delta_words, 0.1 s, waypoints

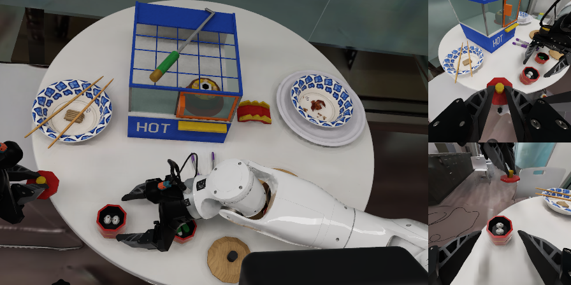R -28 796 309, -84 55 2, 3 0 100, 69. L -183 731 341, 50 72 48, 69 1 -72, 16. Camera 856, 16 83 53, 98 -19 0

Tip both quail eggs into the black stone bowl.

R left 12 down 8 near 1 tipaway 0 open 1 L right 0 tipaway 0 close 16
